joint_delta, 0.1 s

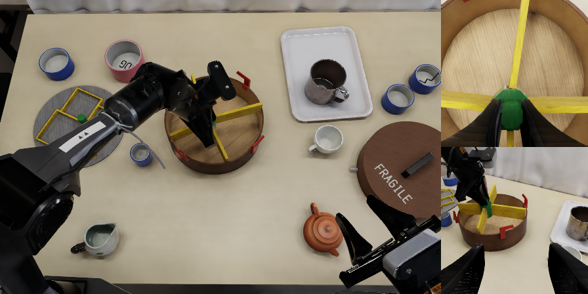R joints 30 5 -20 -1 35 2, 143 -214 262, 82 48 -30, 51 -86 1, 53. L joints -33 113 -84 -9 48 39, 371 35 119, 24 -26 -93, -90 -43 -11, 18. Camera 8 -16 849, 37 3 -93, 3 -100 -1

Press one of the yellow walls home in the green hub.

R500500500500500500499 L526521458451558546483
